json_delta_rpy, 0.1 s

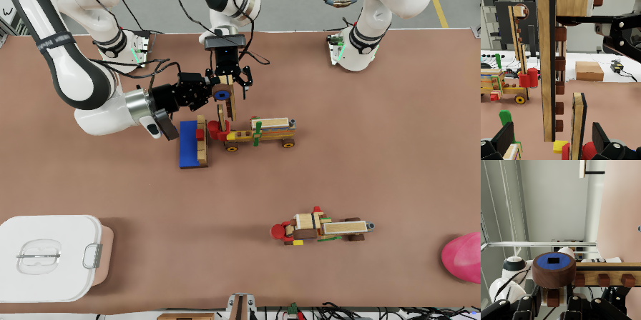R 407 -48 379, -31 95 1, 2 1 -100, 31. L 369 -19 248, 95 7 -30, 7 -100 0, 90. Camera 830 28 933, -35 -2 -94, 0 100 -2

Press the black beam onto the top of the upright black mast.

{"right": {"grip": 0.00}, "left": {"position": {"x": 5.5, "y": 0.2, "z": -1.3}}}
